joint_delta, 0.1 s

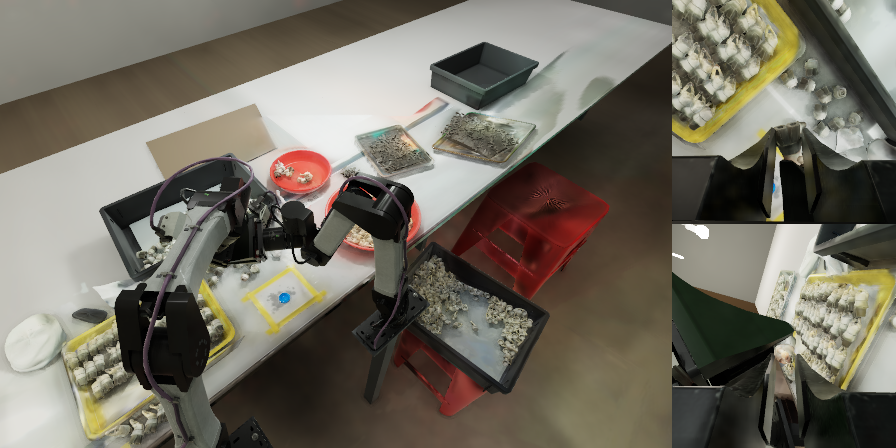R joints 20 98 29 67 -35 67, 326 5 153, 56 83 -1, 30 -22 -93, 17. L joints -44 108 99 -71 -40 -91, 340 36 162, 54 37 -76, 72 -67 18, 23. Camera -211 120 837, 50 -42 -76, -65 -76 0

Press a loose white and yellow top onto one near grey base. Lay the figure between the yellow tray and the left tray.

R500499502496501499483 L506495494508506503477
